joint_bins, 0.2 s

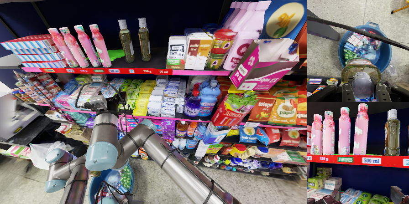R joints 144 -79 78 -179 -122 -180, 419 267 1490, 93 37 0, 37 -93 0, 87. L joints 127 -109 135 -116 -90 33, 168 583 922, 0 0 -100, -8 100 0, 34. Camera 80 -16 1773, 69 16 -70, 15 -99 -8

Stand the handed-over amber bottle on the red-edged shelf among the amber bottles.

128 143 131 110 145 128 255 128 128 128 128 128 128 0
